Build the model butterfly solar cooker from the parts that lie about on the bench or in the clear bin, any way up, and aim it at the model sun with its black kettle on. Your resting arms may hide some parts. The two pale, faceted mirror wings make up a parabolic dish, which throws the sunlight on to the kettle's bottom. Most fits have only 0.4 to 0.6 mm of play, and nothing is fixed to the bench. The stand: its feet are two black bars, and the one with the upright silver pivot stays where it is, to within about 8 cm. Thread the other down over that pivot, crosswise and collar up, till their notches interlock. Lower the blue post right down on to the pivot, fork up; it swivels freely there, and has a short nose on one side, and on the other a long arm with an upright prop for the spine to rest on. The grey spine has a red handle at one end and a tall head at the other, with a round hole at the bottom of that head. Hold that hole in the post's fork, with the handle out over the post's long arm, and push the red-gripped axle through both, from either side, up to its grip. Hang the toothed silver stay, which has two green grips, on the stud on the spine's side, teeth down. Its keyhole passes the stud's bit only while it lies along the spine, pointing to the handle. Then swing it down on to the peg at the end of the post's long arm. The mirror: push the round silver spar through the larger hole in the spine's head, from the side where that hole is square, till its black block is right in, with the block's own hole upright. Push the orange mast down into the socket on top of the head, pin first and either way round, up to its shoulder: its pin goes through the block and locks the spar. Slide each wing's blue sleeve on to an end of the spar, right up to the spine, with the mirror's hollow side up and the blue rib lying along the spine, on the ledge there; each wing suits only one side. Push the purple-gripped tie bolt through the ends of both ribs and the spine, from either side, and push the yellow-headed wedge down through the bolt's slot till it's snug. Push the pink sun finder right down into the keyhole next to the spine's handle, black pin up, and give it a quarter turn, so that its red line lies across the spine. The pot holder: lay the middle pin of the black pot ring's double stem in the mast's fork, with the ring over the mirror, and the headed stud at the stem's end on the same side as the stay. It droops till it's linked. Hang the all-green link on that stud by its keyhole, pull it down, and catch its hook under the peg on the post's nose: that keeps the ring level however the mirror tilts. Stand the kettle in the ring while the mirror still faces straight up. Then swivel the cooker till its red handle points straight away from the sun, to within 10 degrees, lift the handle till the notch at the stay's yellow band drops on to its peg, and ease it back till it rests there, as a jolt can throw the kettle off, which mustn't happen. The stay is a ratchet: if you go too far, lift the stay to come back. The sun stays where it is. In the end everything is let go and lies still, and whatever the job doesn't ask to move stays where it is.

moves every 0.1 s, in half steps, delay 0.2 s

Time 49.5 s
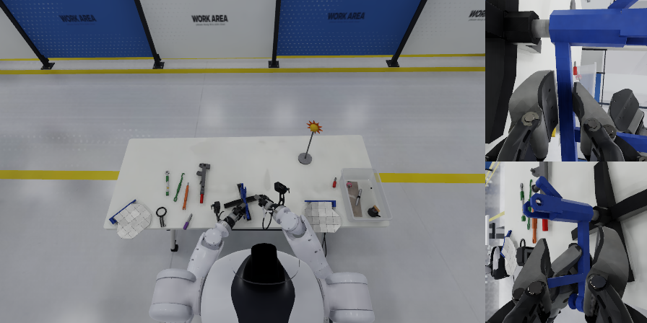C556 R511794392444541572561579502039e581778277 L497812392557520579517402513013e435777270

L501516498
L501514498
L500514500
L500512500
L500510500
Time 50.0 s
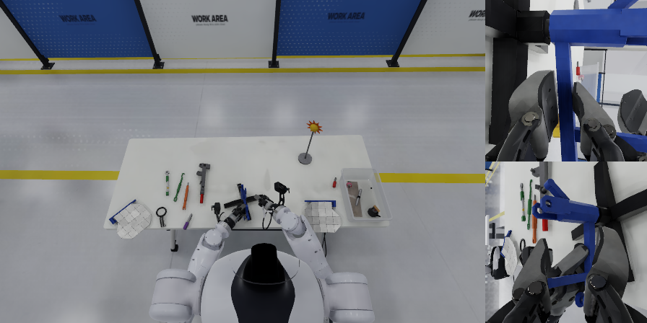C556 R511794392444541572561579502039e581778277 L497815392557520579517402513013e435777271

L501506498
L501504498
L501504498
L501504498
L500504500
L500504500
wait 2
R525500503501502498500 L499502497498500499514
R550500505501506496500 L499502497498500499511
R569502506501508492521 L496502494500500500508
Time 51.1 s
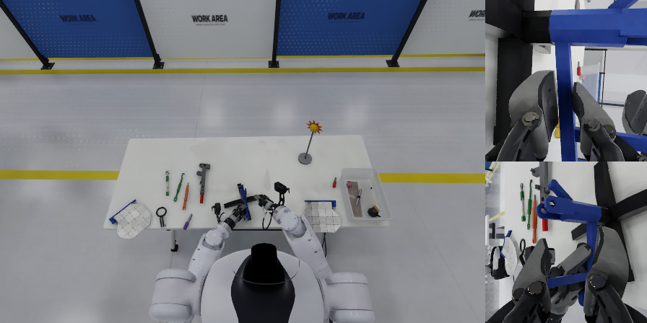C556 R512794393445541573561579502039e581778277 L497816392557520579517402513014e436777271

R571502505501510492521 L493498491
R569500506500510494513 L491498490
R569502506500510494500 L488494487
R572500507501508492500 L486494481
R575500506501510492500 L483494478
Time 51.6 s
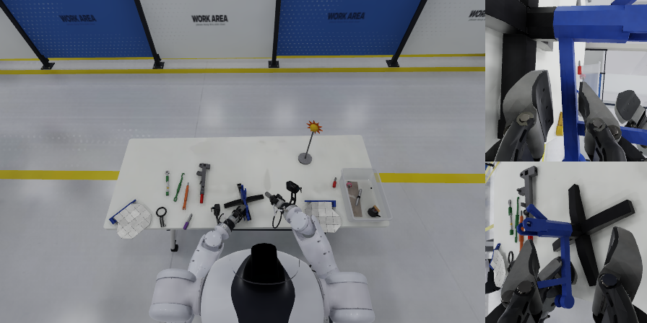C556 R528794395453542577566575499058e587777274 L496816390557520579517402513023e435777270

R549502502501506496500 L486496486
R547502501501506496500 L488496487
R562502505500508494500 L487494484
R577500507501510492500 L485494479
R548500504501506496500 L488496487
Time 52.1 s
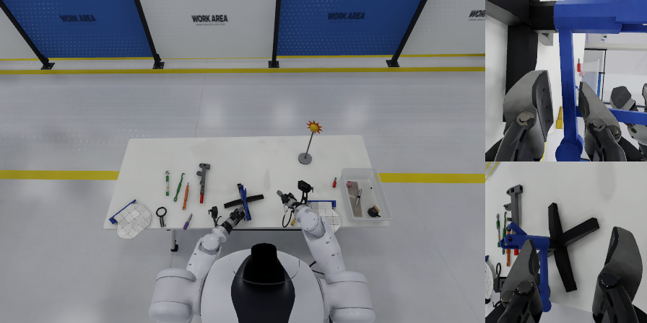C556 R543793396460543581570572496058e592775271 L493815387557520579517402513023e433776266

R546502503501506496500 L491498490
R562502505500508494500 L492496493
R579502508501510492500 L491494490
R549502502500506496500 L494496493
R549506502500506496500 L497498497
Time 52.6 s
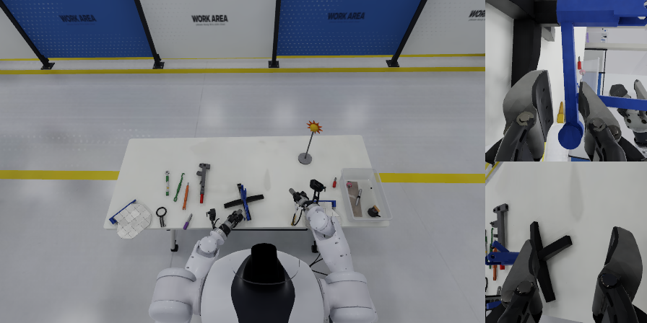C556 R558792398469544584573568492058e597774269 L491814384557520579517402513023e431776263

R563504504500508494500
R579504506501512492500e510496491
R548504504501508496500e500498494
R548504504500506496500
R563504504500508494500
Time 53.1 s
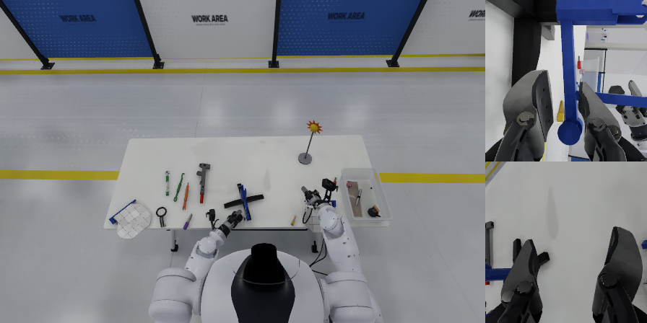C556 R573792400477544587576564488058e600772268 L491814383557520579517402513023e431775262

R579502506501510492500
R549506502500506496500
R550504505500506496500
R562502505502508494500
R579502506503512493500
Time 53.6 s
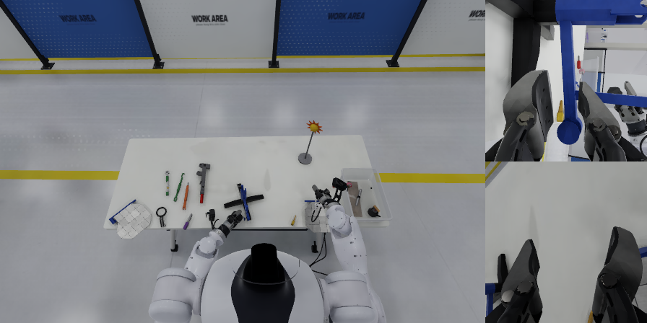C556 R586792401484544589578561484058e603771267 L491814383557520579517402513023e431775262

R549504502500508496500
R549504502500506496500
R564502506500508494500
R581502508500510494500
R550500505501506496500
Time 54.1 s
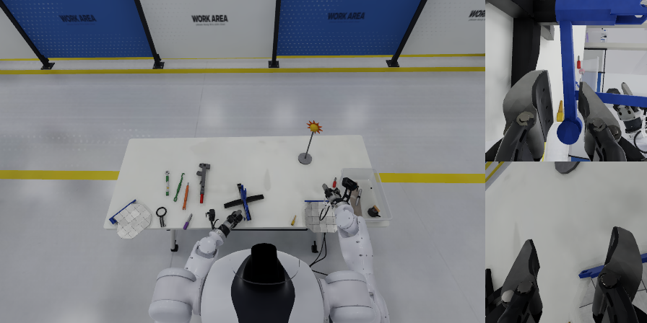C556 R600792403493543590580557480058e605769267 L491814383557520579517402513023e431775262

R550498505501508496500
R562500505500508494500
R576498509501510492500
R553498506502508494500
R541500505501506496500
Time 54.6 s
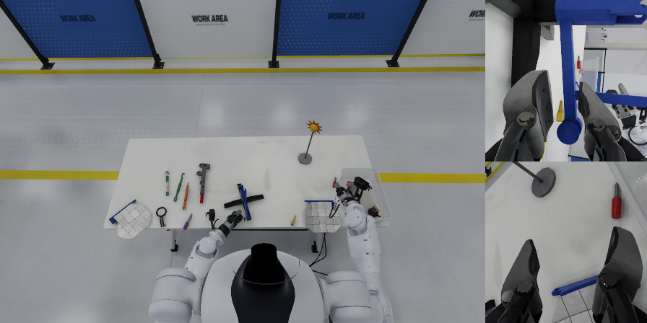C556 R616792404501542591581553475058e608768269 L491814383557520579517402513023e431775262

R539500505501504496500
R543498504501506496500
R535500503500504496500
R527500502500504496500
R521498502
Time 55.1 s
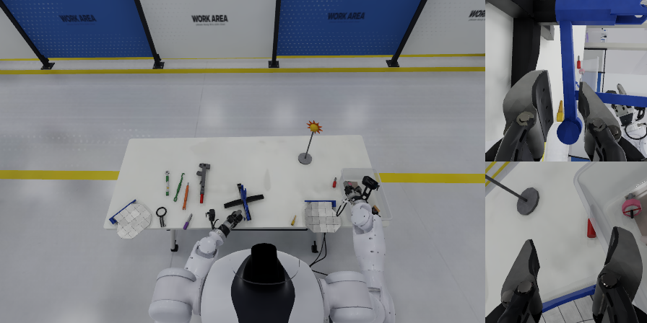C556 R626792406507540591581551471058e609767270 L491814383557520579517402513023e431775262

R516500502
R518500503
R519500501501502498500
R519500501e496504505
R514500501
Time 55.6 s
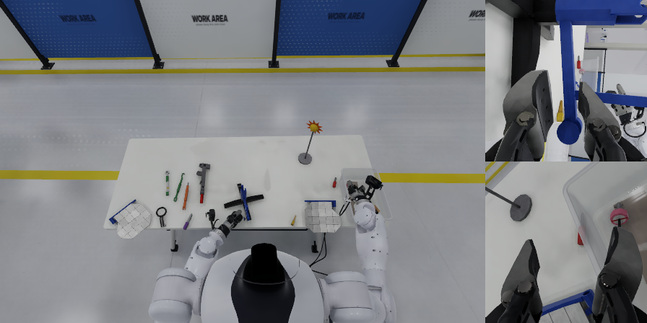C556 R630791406509540591582549470058e610766271 L491814383557520579517402513023e431775262

R508500501
R504500500
hold
hold
hold
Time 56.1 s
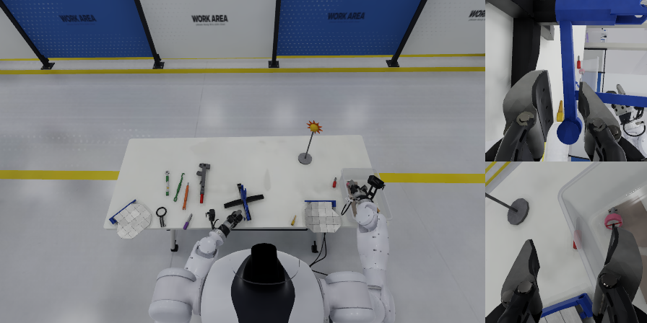C556 R632791406510539591582549470058e610766272 L491814383557520579517402513023e431775262

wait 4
R519488507
R536478512
R561462520
R572456524
R583446529
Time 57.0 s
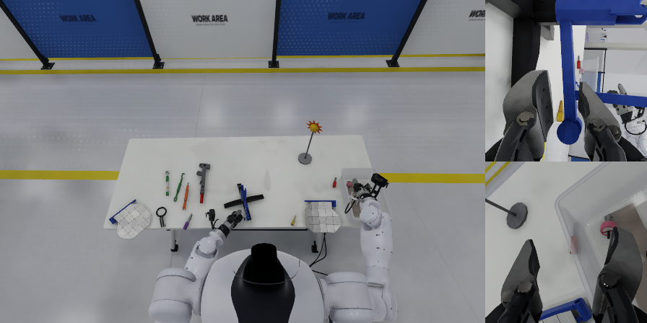C556 R637788408510540591582549470058e612764274 L491814383557520579517402513023e431775262

R587444530
R580452527
R568460523
R545474516
R532482513500502500500
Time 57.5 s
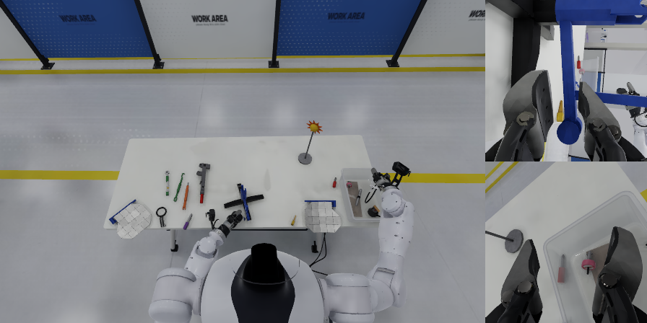C556 R657776414510539591582549470058e619757285 L491814383557520579517402513023e431775262

R512494507
hold
hold
hold
R494512478501498503500
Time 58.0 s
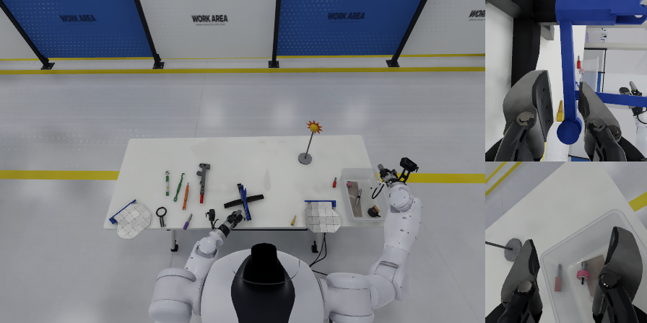C556 R662772417511539591582549469058e621754288 L491814383557520579517402513023e431775262

R489520457
R488528439501496503500
R485528434501494503500
R489528440501496503500
R487528441
R485528436
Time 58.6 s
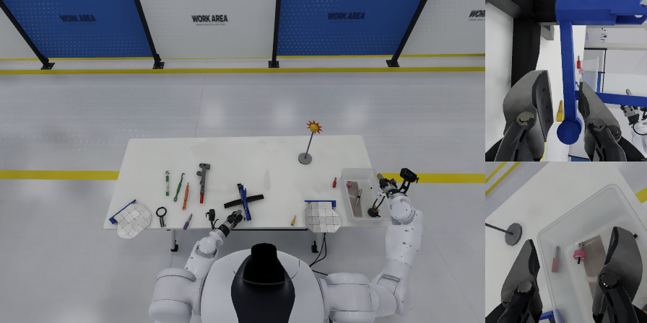C556 R660777405506538592581551473058e620757277 L491814383557520579517402513023e431775262

R486528432501500503500
R487528430
R487528430498502499500
R487526435499504497500
R493516458
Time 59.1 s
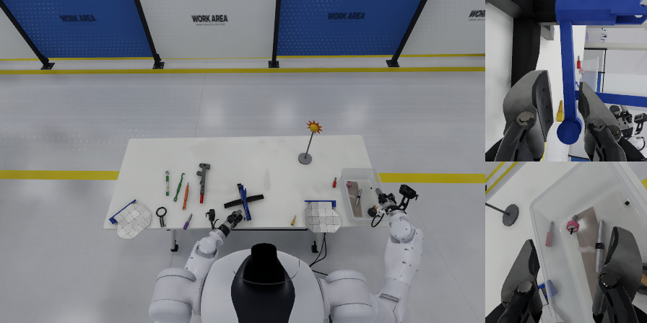C556 R656784389505538592581553474058e616760262 L491814383557520579517402513023e431775262

R494514465499502497500
R494510467
R492514465499502497500
R494512472
R496508477499502497500
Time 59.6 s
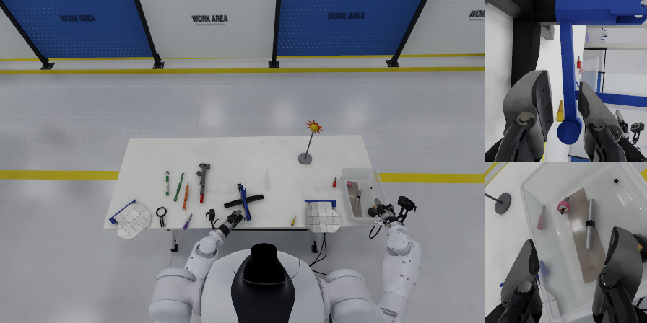C556 R654789379508538592581551472058e612762252 L491814383557520579517402513023e431775262

R498506484
R497504486
R498506484
R498506484499502497500
R498506484
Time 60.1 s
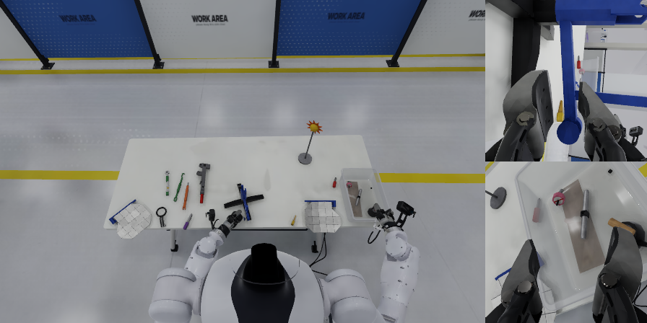C556 R653790374509539592581550470058e609762248 L491814383557520579517402513023e431775262

R498502488
R500502494
hold
hold
hold
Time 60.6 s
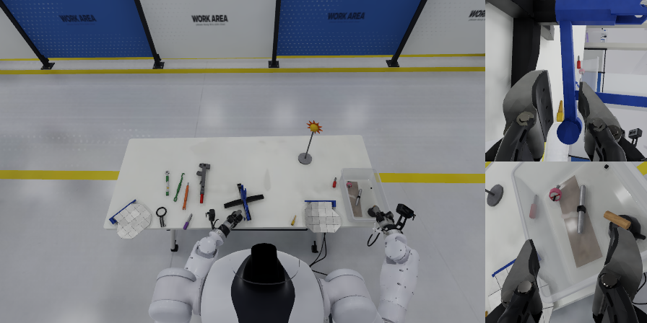C556 R653791372510539591582549470058e608762246 L491814383557520579517402513023e431775262

R482494512501498498500
R465488529503494497500
R450482545505488498500
R446478550505486498500
R452480545503488497500
R450480545504490495500
R447480548506488496500
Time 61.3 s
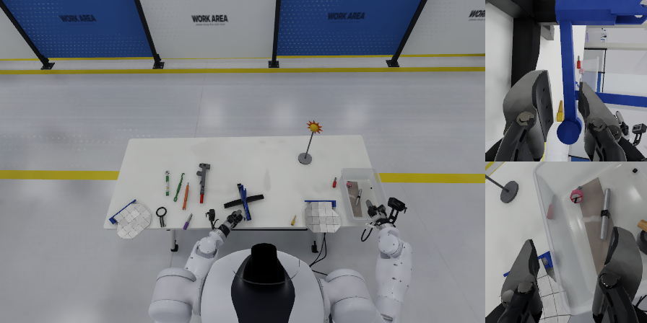C556 R643788380505537593585548477058e609763249 L491814383557520579517402513023e431775262

R443478553506486496500
R445478551507488494500
R445478551507488494500
R443480551504486495500
R445478551505488493500
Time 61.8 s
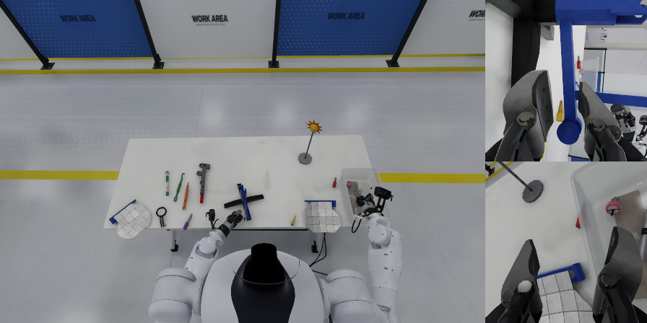C556 R630784391497533594588545488058e611764257 L491814383557520579517402513023e431775262

R448480550506488491500
R446480550507488494500
R446480550507488492500
R445480551506488491500
R449482547506488491500
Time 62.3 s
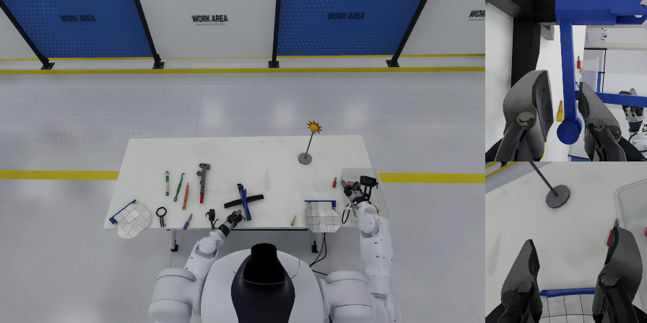C556 R617779404488528595592540500058e612765266 L491814383557520579517402513023e431775262

R469486531504492495500
R473490524503494497500
R474490526504494495500
R473490526504494495500
R479492520501496496500
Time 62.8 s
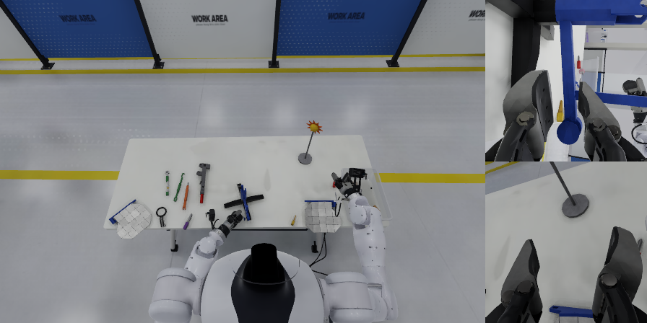C556 R607775412482525595594534508058e612765274 L491814383557520579517402513023e431775262

R483494517501496496500
R489496513
R489498511
R489496511501498498500
R489496511
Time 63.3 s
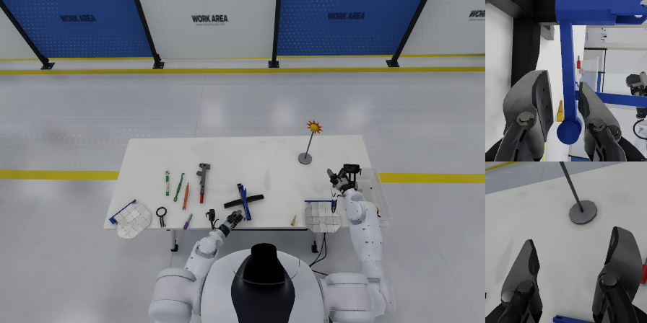C556 R603774417480524595594531512058e611765278 L491814383557520579517402513023e431775262

R489496511501498498500
R490498509
R496500505
hold
hold
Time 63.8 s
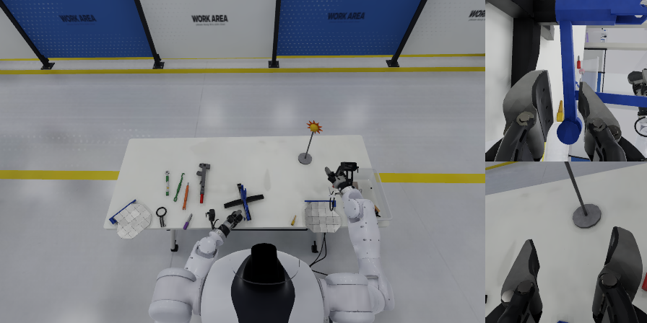C556 R600773419479524595594530514058e611765281 L491814383557520579517402513023e430775262

hold
R503516499494504498500 L491500505499502508500
R507532498489508496500 L482502512500502517500
R507548498481514494475 L471500523500502528500
R507556498474518494475 L465500529499502534500
R505560498474518494484 L463496533502504538515
R507562498474518494500 L463498533502504538515
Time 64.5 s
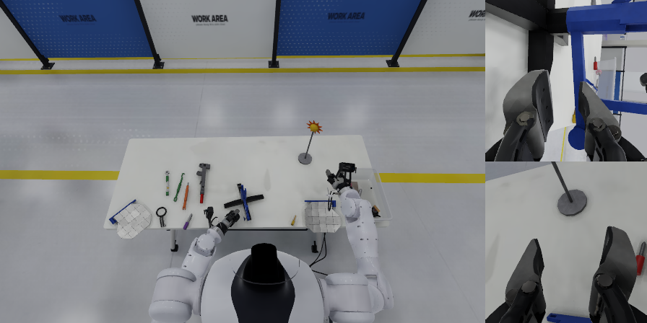C556 R603781418488535593596527502044e610765282 L487816385555530578531406514023e427775264

R510570497471520493500 L463498533500504537510
R510568497471520493500 L463498533500504539500
R509566499473520493500 L463496533500504539500
R511568500471520493500 L463496533500504539500
R509568499471520493500 L463498533502504539500
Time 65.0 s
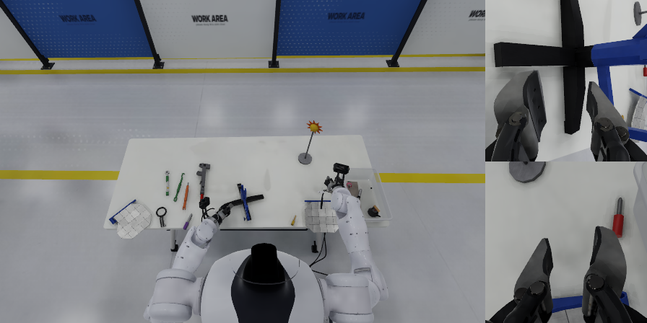C556 R606798417507557582596518478035e607766288 L476817393544548576562422513037e420773272

R511566500473520493500 L463498533502506539500
R510562497474518494500 L464498531500506539500
R510556497477516493500 L461500534500504539500
R506538500483512495500 L461502532500504539500
R504526501488508497500 L460502531500504539500
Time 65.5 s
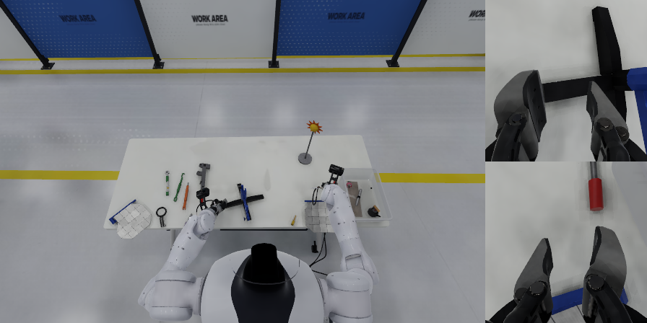C556 R609815417525574562591505459035e602765299 L467818400527561574585449511037e414770282

R504512501496504499500 L459500533500504539500
R501504498 L461500534500502539500
L461500534500502539500
L461502532500504539500
L459502533500504539500
